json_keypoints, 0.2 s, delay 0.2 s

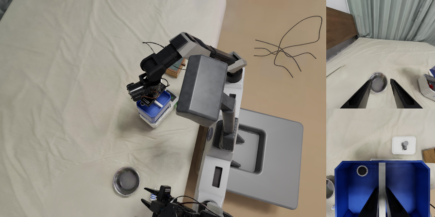R 322 -61 227, 1 8 -100, -40 -91 -8, 10. L 243 322 289, 83 -7 -56, -2 -100 10, 35. Camera 207 206 1051, 7 -28 -96, -97 -26 0
{"right": {"points": [320.8, -71.0, 346.7, 328.1, -47.7, 228.3, 316.1, -74.9, 226.0]}, "left": {"points": [143.4, 330.9, 355.9, 242.0, 294.6, 291.7, 243.3, 349.5, 286.4]}}

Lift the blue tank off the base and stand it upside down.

{"right": {"points": [327.2, -121.4, 349.9, 341.2, -53.9, 251.1, 335.2, -70.2, 241.1]}, "left": {"points": [248.5, 323.4, 348.0, 307.6, 238.8, 281.2, 314.7, 284.0, 252.1]}}
